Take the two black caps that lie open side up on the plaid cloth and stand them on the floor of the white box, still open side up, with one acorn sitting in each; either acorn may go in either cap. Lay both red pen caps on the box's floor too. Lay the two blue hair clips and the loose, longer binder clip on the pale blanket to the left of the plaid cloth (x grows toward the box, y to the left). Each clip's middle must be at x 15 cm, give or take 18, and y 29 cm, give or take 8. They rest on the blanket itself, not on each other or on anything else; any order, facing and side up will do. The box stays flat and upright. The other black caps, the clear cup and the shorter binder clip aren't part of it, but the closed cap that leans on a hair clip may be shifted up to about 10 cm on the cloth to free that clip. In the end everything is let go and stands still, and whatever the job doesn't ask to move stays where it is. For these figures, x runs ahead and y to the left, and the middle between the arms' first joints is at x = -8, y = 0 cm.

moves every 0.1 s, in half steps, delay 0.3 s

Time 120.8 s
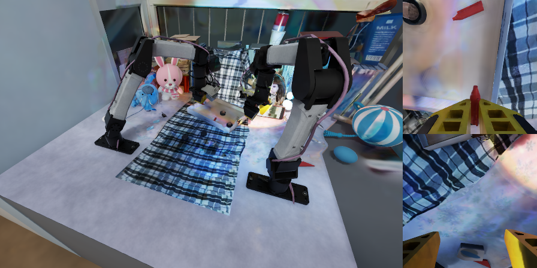C539 R558602407500600507583496556066 L498613456504600503438505421006

R490510516504506509500 L504566493497504505494
R493508515503504507500 L505562495497504503494
R493508513503504507500 L507550495
R493508511501504506500 L506544493497504505494
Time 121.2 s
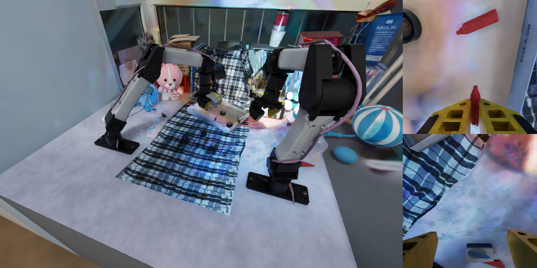C539 R561602405496599513590498544070 L501622456500600501437501423006

R496508509501504504500 L504538493497504505494
R497508505 L502536492497502505494
R499508504 L502534492497502505494
R500508502 L500534492496502507494
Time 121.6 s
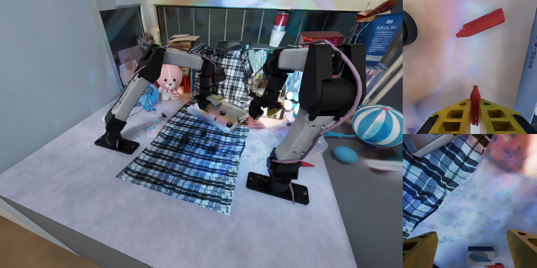C539 R561602406494599515590499543070 L502625456501600502436502423006

R500506500 L498530491496502507494
L499520494497502505494
L500504498498502502517
L502494500500500498517
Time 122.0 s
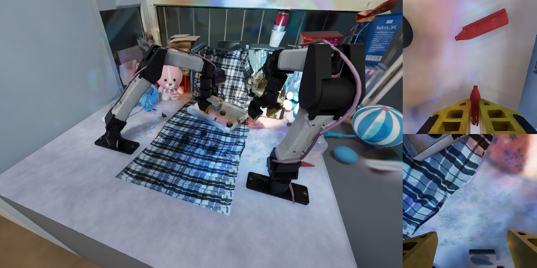C539 R560603407493599515591500542070 L502628456500600501436501423006

L502492500500500498513
L502492500
L502492500
L502492500
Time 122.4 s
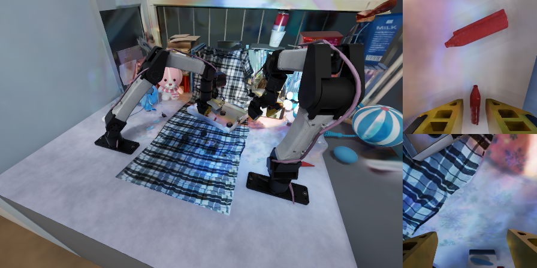C539 R560603407493599515591500542070 L502630455498600500435499424022

L500492500
L502492500
L500494500
L502494500
L502494502
L502494500
L500494500
L500494500
L500494500
L500494502
L500494502
L500494502
L500494500
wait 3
L498504500
